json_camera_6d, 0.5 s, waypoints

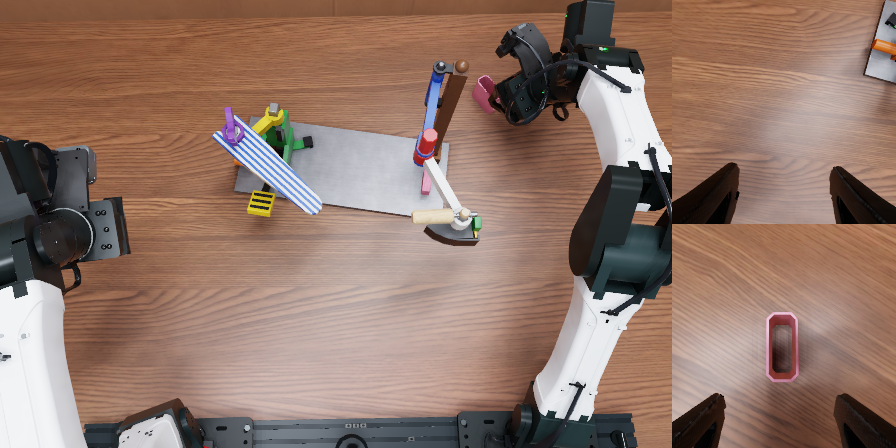R 291 -220 953, -27 -12 96, 84 -52 17, 64. L -300 -1 719, -6 -13 99, 99 -12 5, 51. Camera 912, 0 -33 -95
{"right": {"position": [0.291, -0.220, 0.953], "rotation": [-0.476, -0.846, -0.240, 0.837, -0.519, 0.174], "gripper": 0.064}, "left": {"position": [-0.300, -0.001, 0.719], "rotation": [-0.111, -0.984, -0.140, 0.992, -0.118, 0.046], "gripper": 0.051}}

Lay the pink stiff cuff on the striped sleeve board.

{"right": {"position": [0.284, -0.222, 0.996], "rotation": [-0.473, -0.849, -0.237, 0.837, -0.517, 0.181], "gripper": 0.058}, "left": {"position": [-0.300, -0.001, 0.719], "rotation": [-0.111, -0.984, -0.138, 0.992, -0.118, 0.045], "gripper": 0.052}}
